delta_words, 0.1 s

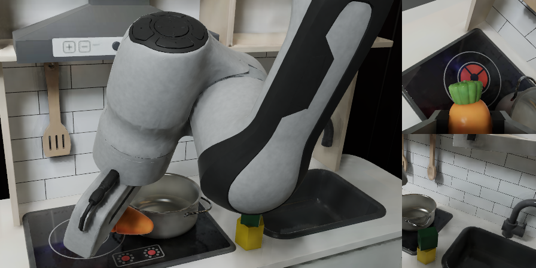R -96 330 512, -26 91 33, 33 -24 91, 34. Camera 460, 2 38 92, 100 -6 0

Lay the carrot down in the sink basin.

R right 75 up 43 away 11 tipnear 2 cw 16 tipleft 11 close 7
